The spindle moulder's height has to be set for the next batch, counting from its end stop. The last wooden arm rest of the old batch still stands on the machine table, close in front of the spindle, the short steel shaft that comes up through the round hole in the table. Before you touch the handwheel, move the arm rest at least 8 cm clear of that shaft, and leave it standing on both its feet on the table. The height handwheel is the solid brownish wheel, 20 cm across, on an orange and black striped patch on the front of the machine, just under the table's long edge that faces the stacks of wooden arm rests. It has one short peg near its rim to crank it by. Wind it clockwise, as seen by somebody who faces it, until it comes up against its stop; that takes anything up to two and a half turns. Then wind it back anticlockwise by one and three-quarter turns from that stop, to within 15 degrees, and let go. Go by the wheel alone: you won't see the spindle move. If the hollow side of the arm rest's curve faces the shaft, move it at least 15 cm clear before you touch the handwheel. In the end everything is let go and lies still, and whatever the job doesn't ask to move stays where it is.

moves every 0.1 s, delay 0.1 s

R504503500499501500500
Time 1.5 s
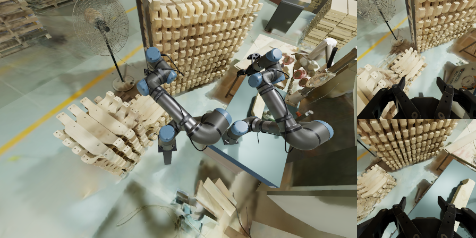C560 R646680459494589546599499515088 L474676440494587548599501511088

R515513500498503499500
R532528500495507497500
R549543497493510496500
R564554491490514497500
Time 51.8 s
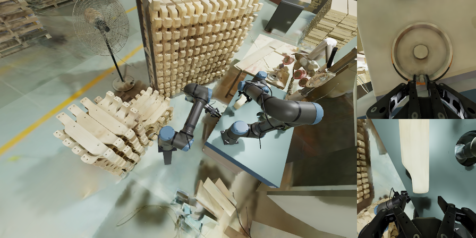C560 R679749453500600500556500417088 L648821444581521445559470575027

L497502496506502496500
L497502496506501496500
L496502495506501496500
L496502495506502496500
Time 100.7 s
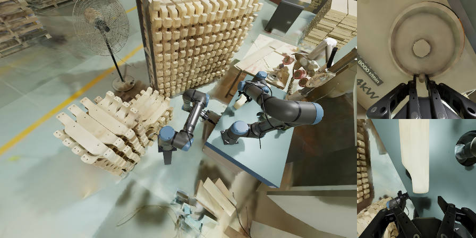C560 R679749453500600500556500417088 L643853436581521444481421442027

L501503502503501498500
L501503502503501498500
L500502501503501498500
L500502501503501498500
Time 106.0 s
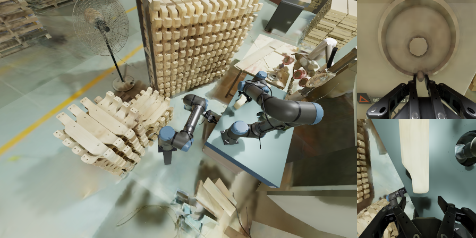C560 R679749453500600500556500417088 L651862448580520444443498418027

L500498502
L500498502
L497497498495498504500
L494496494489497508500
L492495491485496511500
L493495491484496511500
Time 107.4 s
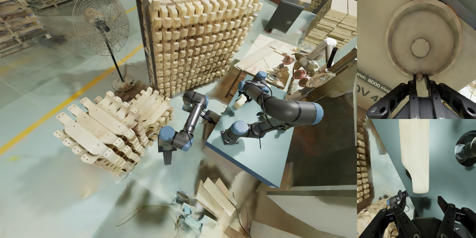C560 R679749453500600500556500417088 L645857439581521445466440428027

L495489493484496511500
L495489493484496511500
L495488494485496511500
L496487494484496511500
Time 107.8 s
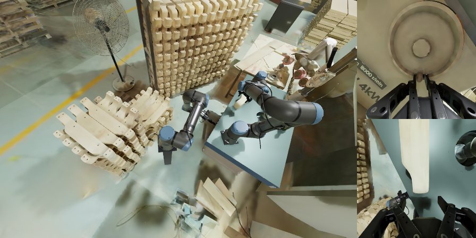C560 R679749453500600500556500417088 L642852436580521444481421442027

L496487495484496511500
L497487496484495511500
L497486496485495511500
L497486497485496511500
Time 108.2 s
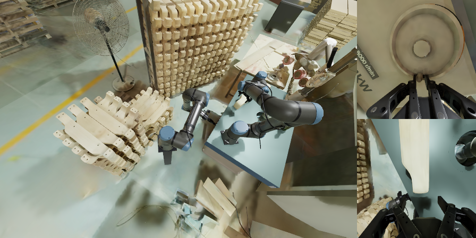C560 R679749453500600500556500417088 L641849434581521445494410457027

L498485498484496510500
L498486498484496510500
L499485499485496510500
L499485499485496510500
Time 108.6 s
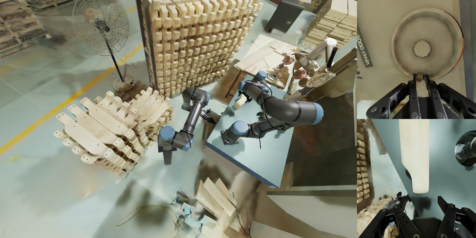C560 R679749453500600500556500417088 L640844433581521445508403476027

L500485500485496510500
L500485501485496511500
L501485502485496511500
L501485502485496510500
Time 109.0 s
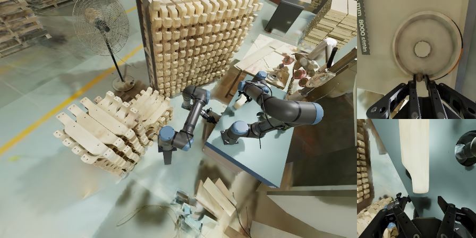C560 R679749453500600500556500417088 L640839433580521445523403495027

L502485502485496510500
L502484503485496510500
L503485504485496510500
L504485505485496510500
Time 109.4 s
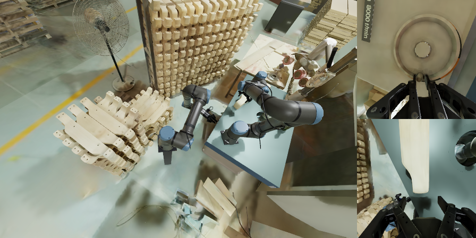C560 R679749453500600500556500417088 L641834433581521445535407515027

L504486505485496510500
L505485506485496510500
L505486507485496510500
L506486508485496510500
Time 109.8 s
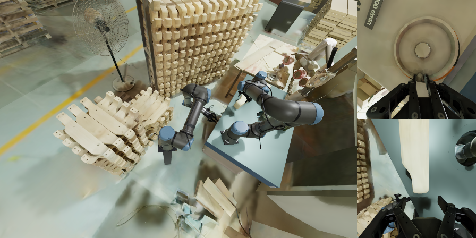C560 R679749453500600500556500417088 L642830435581521445545418535027

L506487508486496510500
L506487509486496510500
L507488510486496510500
L507488510485496510500
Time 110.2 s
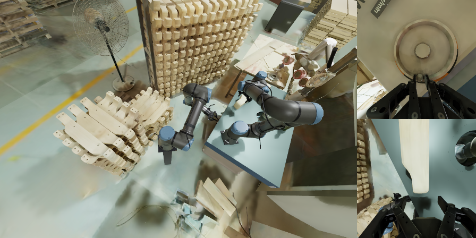C560 R679749453500600500556500417088 L644826437580521445553433552027

L507489511485496510500
L507489511485496510500
L508490511485496510500
L508490512485496510500
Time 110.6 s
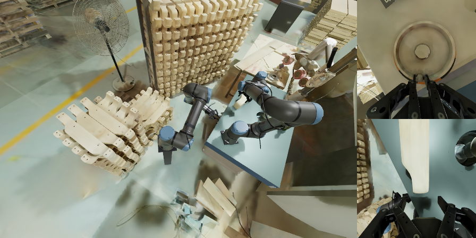C560 R679749453500600500556500417088 L646823441580521444558452566027

L508492512485496510500
L508493512486496510500
L508494512486495510500
L508495511485495510500
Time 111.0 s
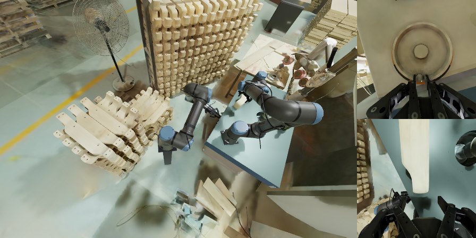C560 R679749453500600500556500417088 L649821445581521445559473576027

L509497511485496510500
L509498511485496510500
L508499511485496510500
L507500511484496510500
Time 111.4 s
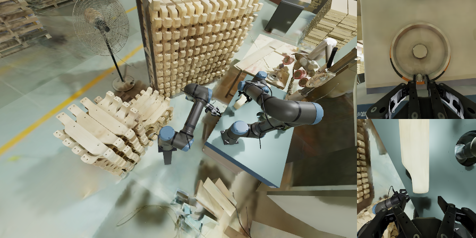C560 R679749453500600500556500417088 L651820449581521445557496582027

L508501511484496510500
L508502511485496511500
L508503511485496511500
L508503511485496510500
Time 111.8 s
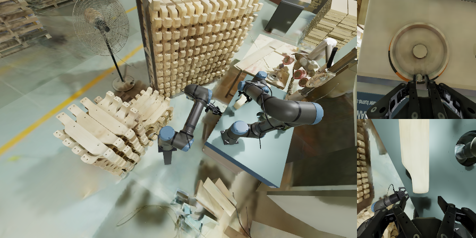C560 R679749453500600500556500417088 L654820453581521445552520583027

L508504511485496510500
L507505510485496510500
L505504506490498507500
L504504505491498506500
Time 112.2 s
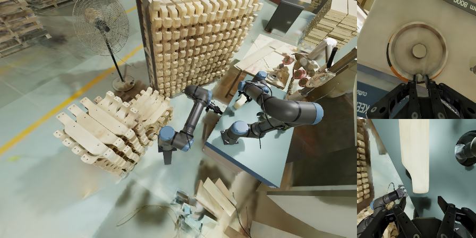C560 R679749453500600500556500417088 L657821457581521445544540580027

L504504505491498506500
L504505506490497507500
L504505505491497506500
L504505505492498505500
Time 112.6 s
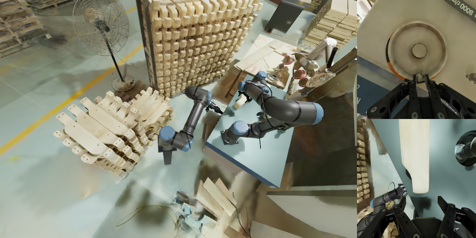C560 R679749453500600500556500417088 L658823459581521445538552576027

L504505504492498505500
L503505503493498505500
L502504503493498505500
L502505503494499504500
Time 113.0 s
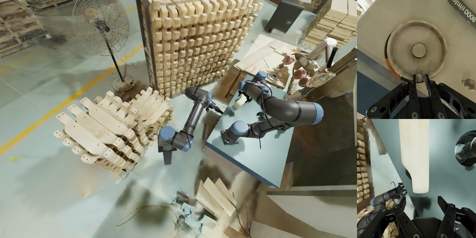C560 R679749453500600500556500417088 L659824460581521445533561572027

L502504502494499504500
L502504502495499503500
L501504501495499503500
L501504502496499503500
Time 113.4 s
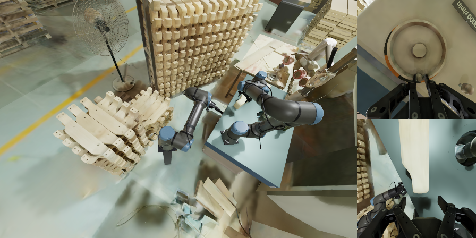C560 R679749453500600500556500417088 L660825461581521445530567568027

L501503501497499503500
L501503501497499502500
L501503500497499502500
L501504501497499502500
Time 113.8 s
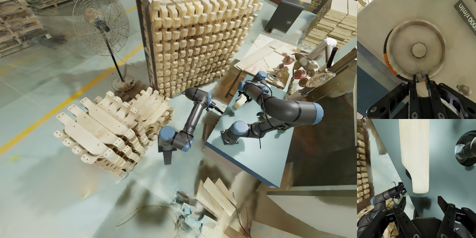C560 R679749453500600500556500417088 L660826462581521445527570566027

L501504501497499502500
L501504500497499502500
L500503500496499502500
L501503501496500502500
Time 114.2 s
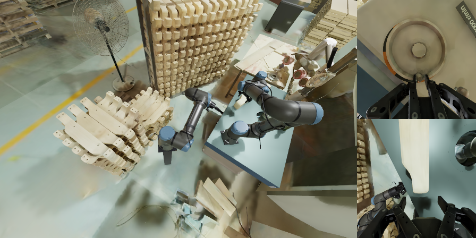C560 R679749453500600500556500417088 L661826463581521445524573564027

L501504501496500502500
L501504501497499502500
L500503500497499503500
L500503500
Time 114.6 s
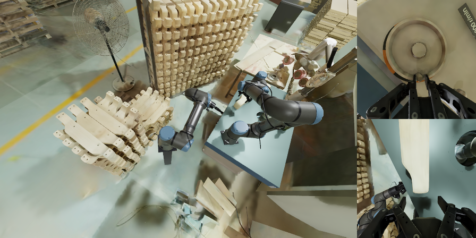C560 R679749453500600500556500417088 L661827463581521445521577561027

hold
hold
hold
hold
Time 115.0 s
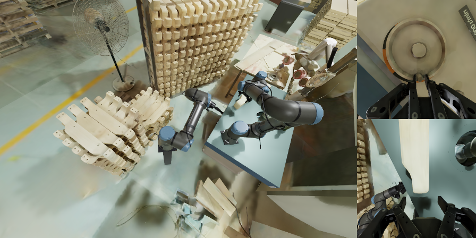C560 R679749453500600500556500417088 L661828463581521445521577560027

L501505502494499504500
L503509504489497507500
L504512505485496510500
L504512505485496510500
L503512504485496511500
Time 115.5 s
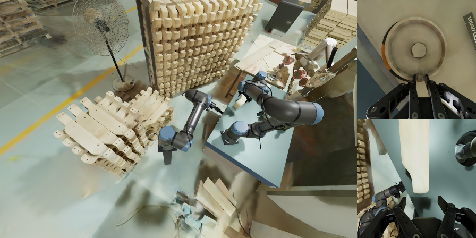C560 R679749453500600500556500417088 L662831465581521445510588547027

L503513504485496510500
L502513503485496510500
L502514503485496510500
L501513502485496511500
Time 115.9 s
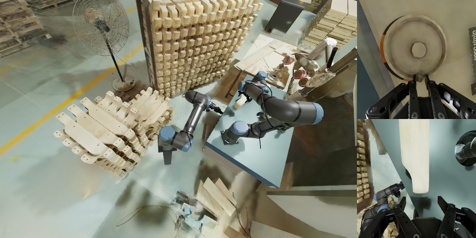C560 R679749453500600500556500417088 L663836466581521445496595530027

L501514501485496511500
L501513500485496510500
L500514500485496510500
L500514499485496510500
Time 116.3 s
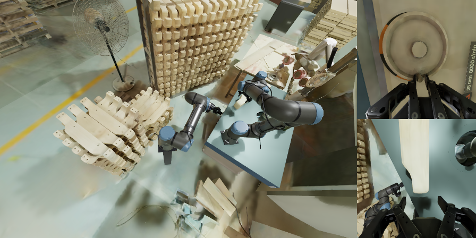C560 R679749453500600500556500417088 L664841467581521445482598510027

L499514499485496510500
L499514498485496510500
L498514497485496511500
L498513497484496511500
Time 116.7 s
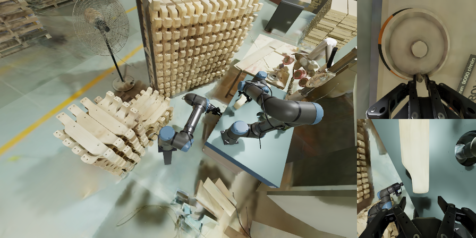C560 R679749453500600500556500417088 L663845466581521445469595490027

L497513496485497511500
L497513495485497510500
L496513495485496510500
L495513494484496510500
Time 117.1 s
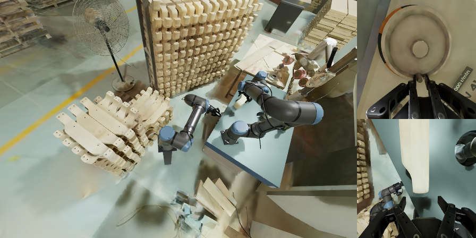C560 R679749453500600500556500417088 L662850465581521445458586471027

L495513493484496511500
L494512492485496511500
L494512492485496511500
L494511492485496510500
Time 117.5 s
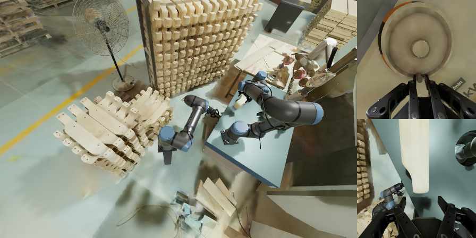C560 R679749453500600500556500417088 L661854462581521445449572453027

L494510492484496510500
L493509491485496510500
L493509490485496511500
L493509490485496511500
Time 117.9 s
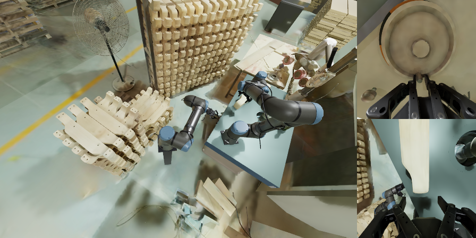C560 R679749453500600500556500417088 L659857459581521445444555438027

L493507490485496511500
L492506490485496510500
L492505489485496510500
L493503491485496510500
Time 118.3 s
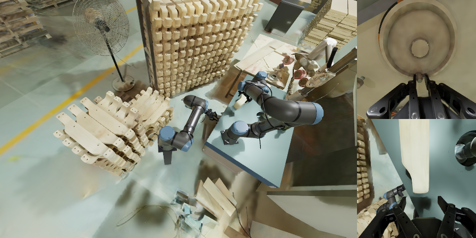C560 R679749453500600500556500417088 L656860455581521445441533426027

L493502491485496511500
L493501491485496511500
L492500490485496510500
L492499490485496510500
